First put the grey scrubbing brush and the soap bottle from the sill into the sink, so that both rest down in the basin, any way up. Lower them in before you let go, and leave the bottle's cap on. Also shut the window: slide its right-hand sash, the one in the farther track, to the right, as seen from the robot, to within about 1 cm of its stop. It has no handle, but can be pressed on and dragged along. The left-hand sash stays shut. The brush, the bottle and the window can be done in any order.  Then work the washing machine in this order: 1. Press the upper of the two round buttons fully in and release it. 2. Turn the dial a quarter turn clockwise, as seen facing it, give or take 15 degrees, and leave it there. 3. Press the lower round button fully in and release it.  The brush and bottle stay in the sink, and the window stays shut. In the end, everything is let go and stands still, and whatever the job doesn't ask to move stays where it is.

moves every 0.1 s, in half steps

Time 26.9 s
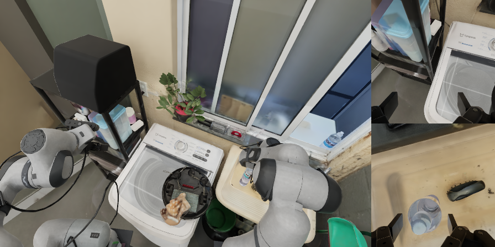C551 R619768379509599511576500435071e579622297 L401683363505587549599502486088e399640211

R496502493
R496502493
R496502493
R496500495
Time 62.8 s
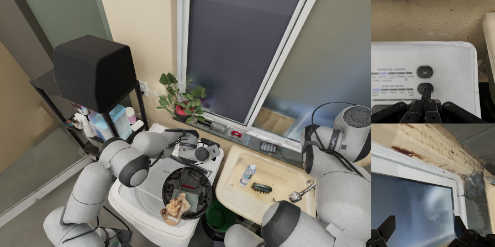C551 R684658374559571539463567435089e570610258 L545769400523586545590499456000e446649327

L498500507
hold
hold
hold
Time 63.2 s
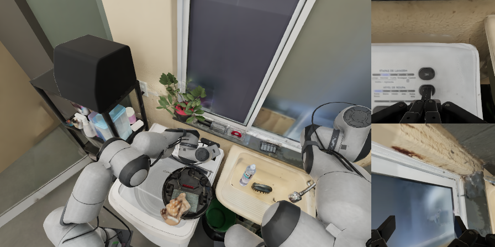C551 R684658374559571539463567435089e570610258 L545769401522586546590500457000e446649327

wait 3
L501504502
L501510504
L501512504
L504514505
L506516506
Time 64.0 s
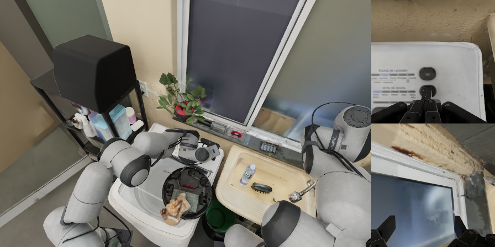C551 R684658374559571539463567435089e570610258 L544771401522586546590500457000e447650328

L506514506
L506516506
L507520508
L507522508
L500500500
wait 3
L493466485
L486432469
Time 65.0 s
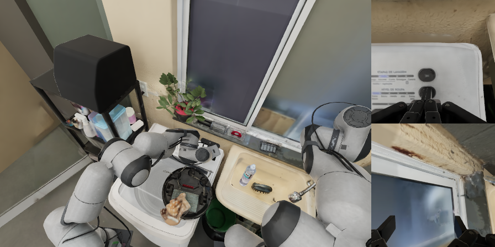C551 R684658374559571539463567435089e570610258 L545770402522586547590500457000e447649327

L479402456500500500516
L470384440498500501516
L461392439497498503532
L453410442496500506522
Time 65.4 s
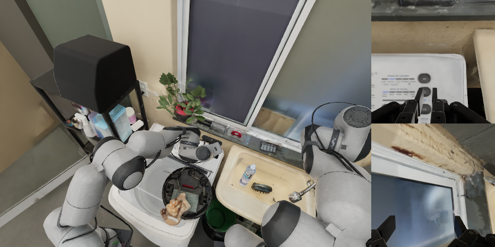C551 R684658374559571539463567435089e570610258 L546758399524584549590499457017e444642323

L451430447494500506536
L453446452494502506529
L456456456494502506538
L459460459494502506528
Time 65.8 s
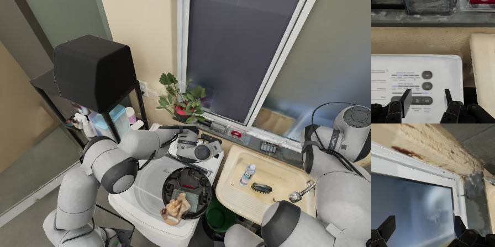C551 R684658374559571539463567435089e570610258 L543747394524584549591499458058e440634318

L462460460494502506536
L464460461494502506526
L466470467494502506516
L469480470496502506506
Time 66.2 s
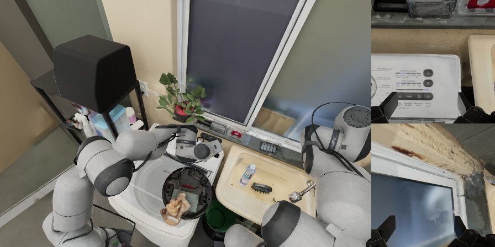C551 R684658374559571539463567435089e570610258 L542743392524584548591499458089e438631315

L470490474496504506500
L474496477496504506500
L474498479496502506500
L477498480496502506500
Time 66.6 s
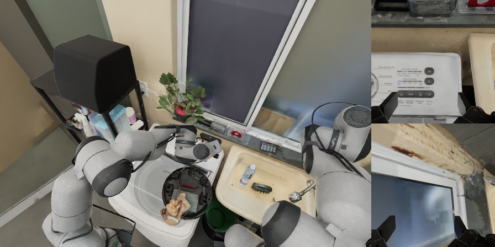C551 R684658374559571539463567435089e570610258 L541742391523585548591499458089e437630314

L480496483496502506500
L485494488
L491494492
L497498497
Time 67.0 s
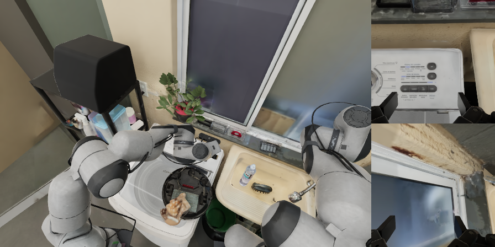C551 R684658374559571539463567435089e570610258 L538741389522586546590501457089e435628313

hold
L503502501
L505502503
L505502503
L505502503
L505502503
L505502503
L505502503
L505502503
L505502503
L505502503
L505502503
L505502503
L505502503
L505502503
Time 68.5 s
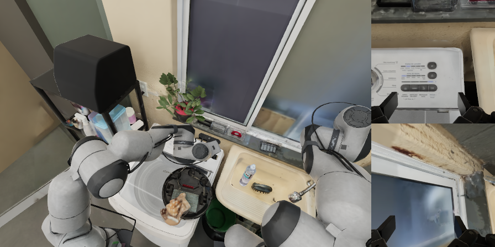C551 R684658374559571539463567435089e570610258 L538741389521586546590501457089e435628313

L503500503
hold
hold
hold
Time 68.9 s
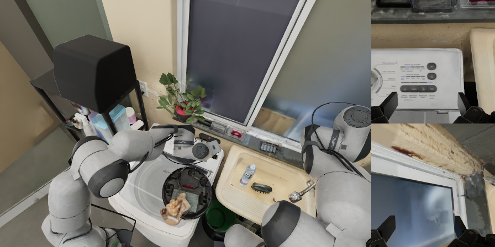C551 R684658374559571539463567435089e570610258 L539742390522586546590500457089e435628313

hold
hold
hold
hold
